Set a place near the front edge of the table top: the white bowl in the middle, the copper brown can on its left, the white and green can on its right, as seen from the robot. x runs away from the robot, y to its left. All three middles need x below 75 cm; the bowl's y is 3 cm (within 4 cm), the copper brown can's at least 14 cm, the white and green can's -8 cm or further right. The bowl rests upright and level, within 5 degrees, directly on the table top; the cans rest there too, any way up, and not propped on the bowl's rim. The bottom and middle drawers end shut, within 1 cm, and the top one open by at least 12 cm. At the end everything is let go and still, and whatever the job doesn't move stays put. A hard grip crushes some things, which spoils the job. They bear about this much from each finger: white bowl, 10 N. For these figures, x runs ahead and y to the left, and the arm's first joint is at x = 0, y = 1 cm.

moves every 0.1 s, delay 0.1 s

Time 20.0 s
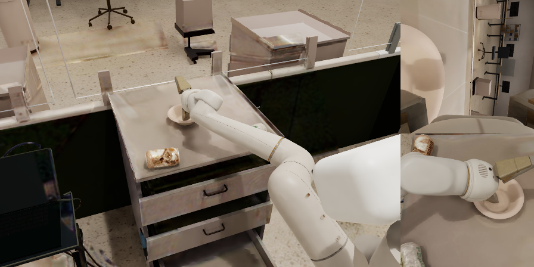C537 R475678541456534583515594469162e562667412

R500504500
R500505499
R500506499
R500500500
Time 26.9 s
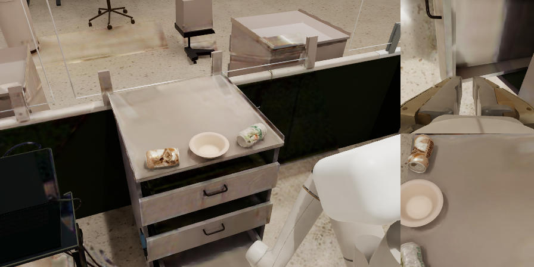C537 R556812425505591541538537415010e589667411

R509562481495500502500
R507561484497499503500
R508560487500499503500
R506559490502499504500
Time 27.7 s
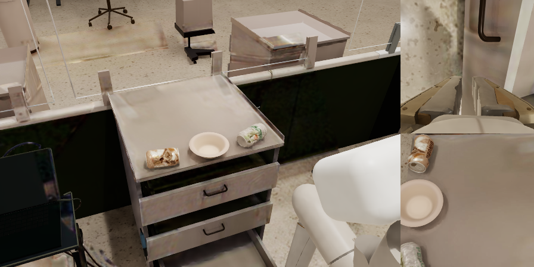C537 R558855419492589545536545418010e589711426

R504508498
hold
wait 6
R497500508
R494500517
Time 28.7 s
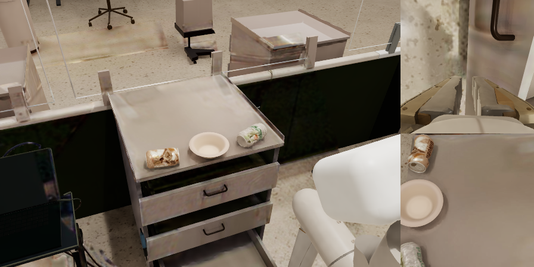C537 R558858419492589544536544418010e590716427

R491499522
R490499524
R489499527501500501500
R488498530502500502500
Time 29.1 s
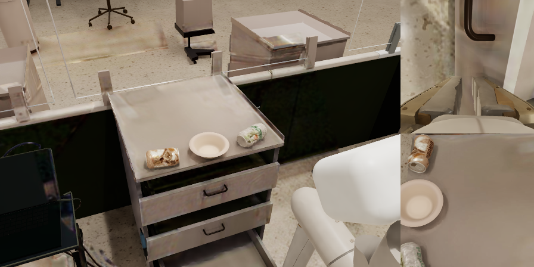C537 R556859427492590543536543417009e589714427

R484496542506501504500
R483495546509501505500
R482496548509500506500e510508500
R483497546509500507500e512511500
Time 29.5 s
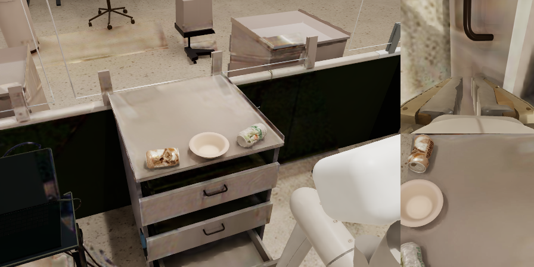C537 R549858444486585551533553422008e590715427

R484498545509501507500
R484499544508501506500
R485499543507501506500
R486498541507501506500
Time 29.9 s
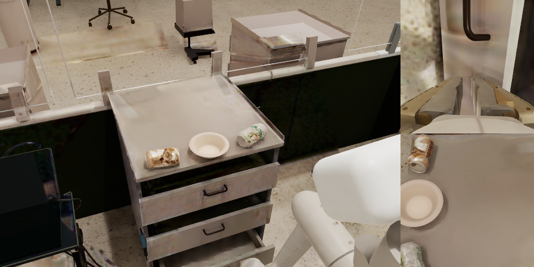C537 R542858461479577561527564428009e592720427

R489498532506501504500e505513500
R492498524505500503500e505511500
R496500511502500502500
R499500503
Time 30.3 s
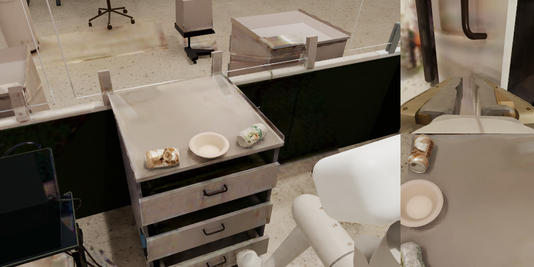C537 R539857472475571566524570433009e593723427

hold
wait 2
R499500502
R498500504
R497500505
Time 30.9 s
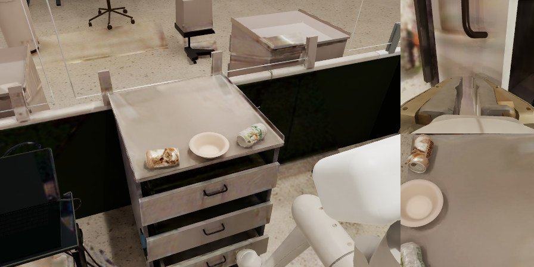C537 R539858472475572565524570432009e593723427

R497499506
R497499506
R497499506
R497498507
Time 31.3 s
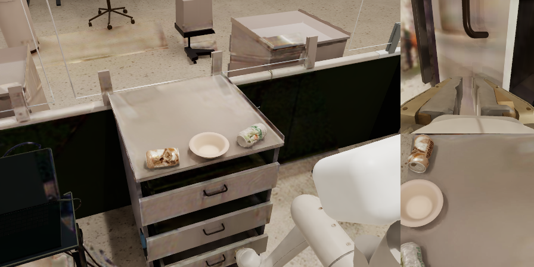C537 R538858474475572565524570432009e593723428

R497498506
R497498506
R497498507
R497498507
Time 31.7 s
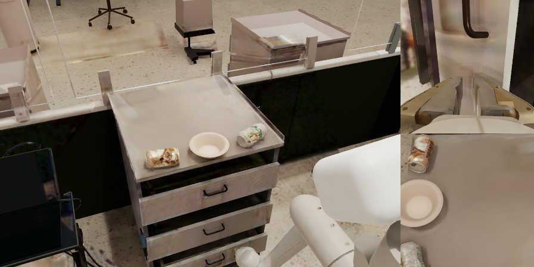C537 R538858475475572565524569432009e592723428

R497498507
R500500500500500500500
R500500500
hold
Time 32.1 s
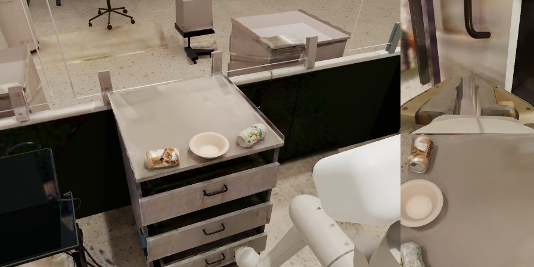C537 R538858475475572565524569432008e593722427

hold
R503490491
R507481480
R510468468
R510458461
R503447466502500501500
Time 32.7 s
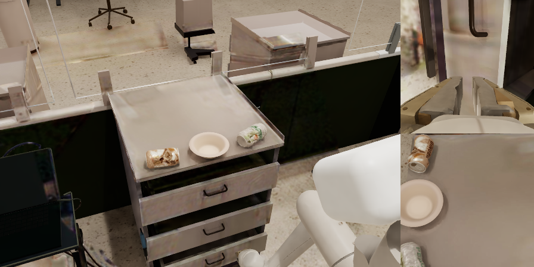C537 R542847463476572565525569432009e598714426

R496440473503500502500
R488437483504499502500e516459488
R484435490505499502500e513459486
R483435491505500502508
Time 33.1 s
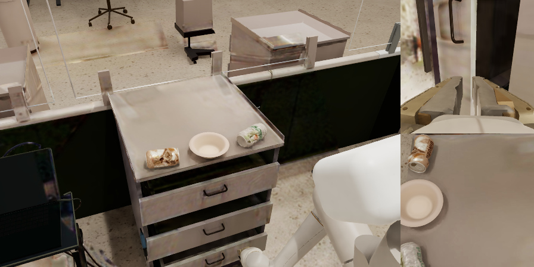C537 R538822455475568569523573436009e603697421

R482435492505499502508
R481435492505499502509
R482434492505500502505
R481434492505499502507
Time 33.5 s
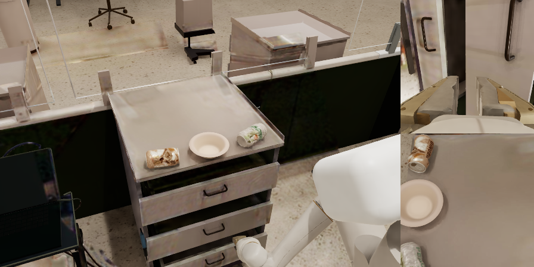C537 R531797451473563573521578440020e605680414

R481434493506499502506
R482434495506499502509
R482435496505499502506
R483434499506500502509
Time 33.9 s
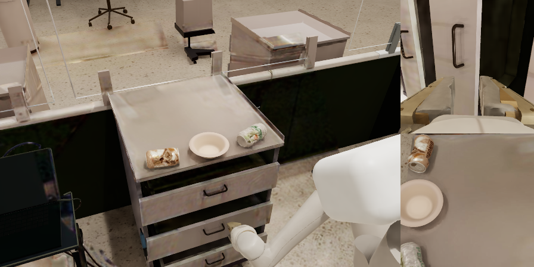C537 R524771449472557577519582446030e606664404

R482434501506500502507
R482433504506500502510
R482433506506500503507
R481446513505500503508
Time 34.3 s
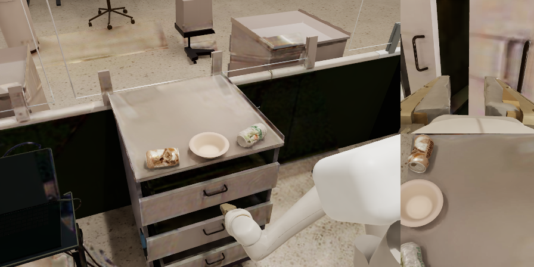C537 R517744450470551581517586452042e608653395

R481459520504500502505
R486484521
R490502521
R492512518
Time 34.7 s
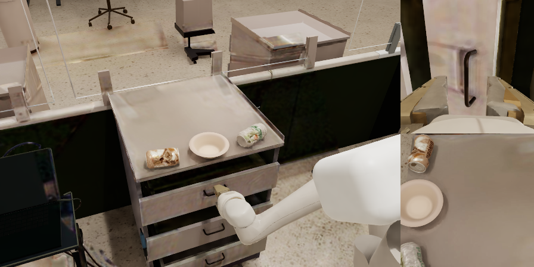C537 R511735459470547583515588456047e607650393

R493512516
R496507508499499500460
R498503502500499500460
R499501500500500499468
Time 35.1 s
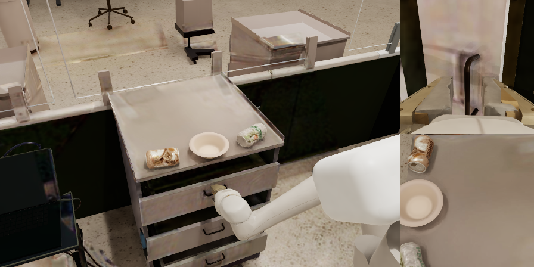C537 R509738463469547583515588456013e605652396

R500501500500500499487
hold
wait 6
R504500490
R507500480
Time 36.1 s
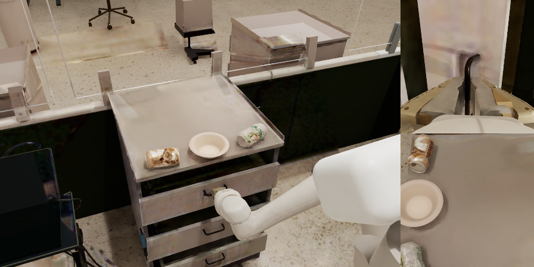C537 R510738462469547583516588456002e605652395

R512500466
R514500459
R516500455
R516500455
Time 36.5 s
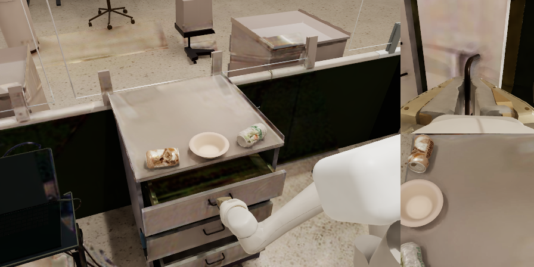C537 R515738447470547583516588456001e608648390

R515500457
R514500459
R511500468
R508500476
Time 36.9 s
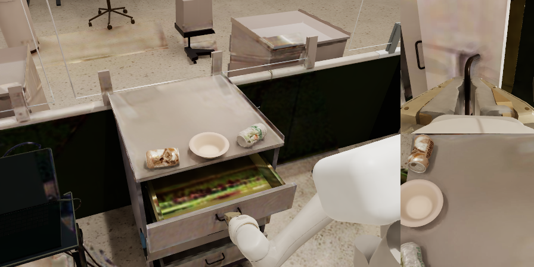C537 R521738431470547583516588456002e610645385

R504499488
R501500495
hold
hold
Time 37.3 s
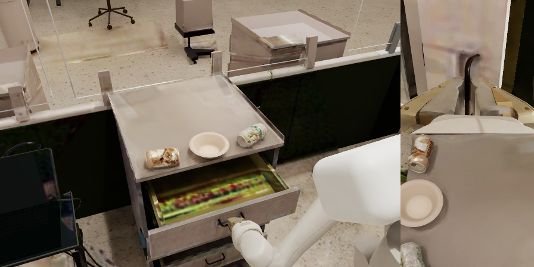C537 R522738429469547583516588456002e611644383

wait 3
R500500499500500500540
R500500499500500500540
R501500500500500500538
R501500500500500500518
R500500500500501500506
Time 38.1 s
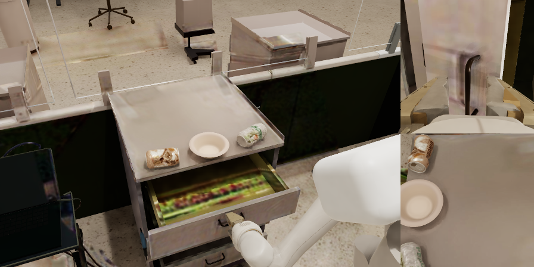C537 R522738428469547583516588456049e611644383

hold
hold
hold
R503495492
R506490483
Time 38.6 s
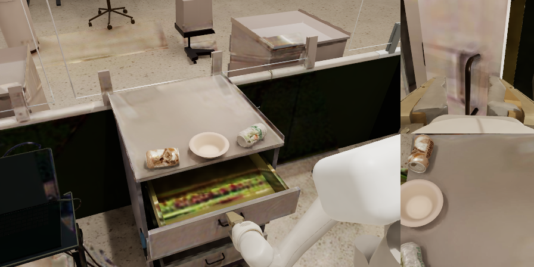C537 R522738427470548583516588455049e612642380

R509478479
R510470477
R507469486
R505474494
